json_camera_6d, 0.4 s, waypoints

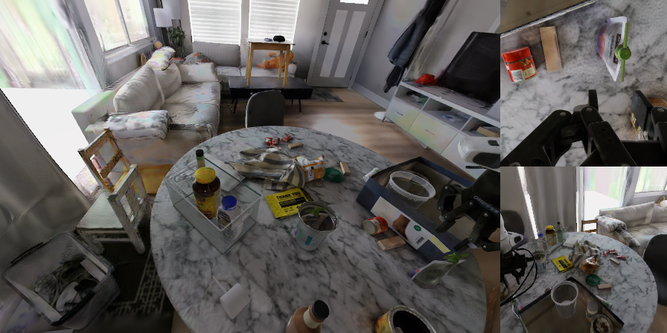R 417 146 398, -5 79 61, 13 61 -78, 39. Camera 515, 5 -78 -62
{"arm": {"position": [0.417, 0.146, 0.398], "rotation": [0.990, -0.039, 0.136, 0.131, 0.607, -0.784], "gripper": 0.039}}

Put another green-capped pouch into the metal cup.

{"arm": {"position": [0.453, 0.157, 0.386], "rotation": [0.990, -0.044, 0.136, 0.134, 0.624, -0.770], "gripper": 0.038}}
